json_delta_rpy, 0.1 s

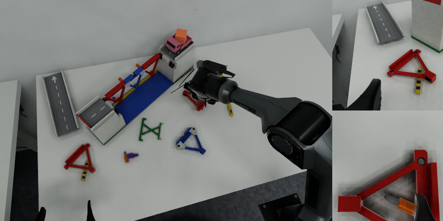R 434 -184 45, 27 -29 -92, -63 -77 6, 30. L 174 285 144, 93 -5 -36, -11 -98 -16, 100. Camera 98 54 740, 41 -11 -90, -26 -97 0

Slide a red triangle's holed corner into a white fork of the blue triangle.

{"right": {"position": {"x": -0.1, "y": -0.3, "z": -2.4}, "grip": 0.29}}
